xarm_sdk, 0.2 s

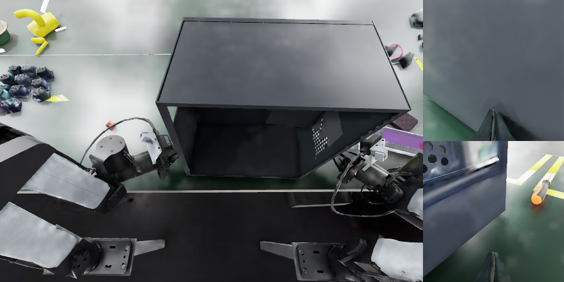R 283 -334 63, 78 56 -27, 58 -81 -2, 0. L 272 90 68, 47 -85 -23, -88 -48 -1, 0. Camera 54 6 554, 45 1 -89, 2 -100 0
right.set_servo_cartesian([283.2, -334.4, 63.1, -176.2, -74.4, 31.9])
right.set_gripper_position(0)
left.set_servo_cartesian([271.7, 89.8, 67.5, -178.3, -76.6, -63.1])
left.set_gripper_position(0)

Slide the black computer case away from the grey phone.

right.set_servo_cartesian([283.2, -334.3, 63.4, -176.4, -74.5, 32.2])
left.set_servo_cartesian([262.7, 60.6, 90.9, -165.3, -80.3, -83.0])
